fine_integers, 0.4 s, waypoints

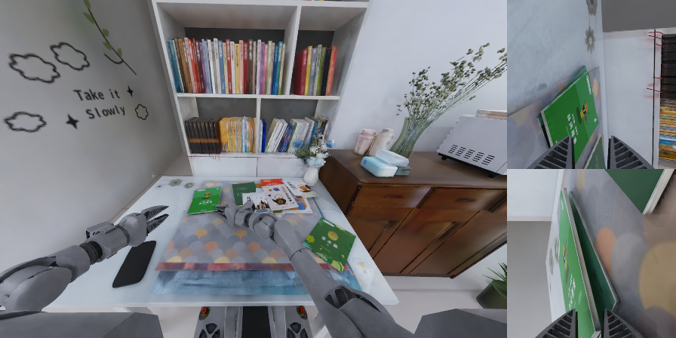R 451 201 32, 58 74 -34, -22 -27 -94, 21. L 316 385 150, 91 -17 -37, 37 -7 93, 30. Base. Camera -120 24 609, 87 -2 -49, -1 -100 2
45064,20095,3229,-18383,6453,-4453,2117,31593,38502,15015,15917,13171,8925,3007,0,0,0

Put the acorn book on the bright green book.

43575,18082,3870,-18598,6527,-4507,2778,31585,38527,15018,15926,13174,8928,2961,-20,7,5
